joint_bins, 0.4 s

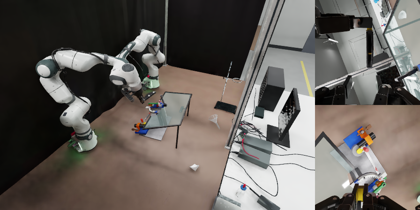R joints 14 -29 18 -140 32 119 129, 333 -215 358, -1 38 -92, -91 38 17, 12. L joints -56 20 -37 -111 101 90 -15, 282 -103 405, 99 -12 -6, -1 37 -93, 46. Camera 954 -1103 1122, -39 70 -60, 88 48 0

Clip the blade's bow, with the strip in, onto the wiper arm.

128 128 128 128 128 128 128 0 128 128 128 128 128 128 128 132
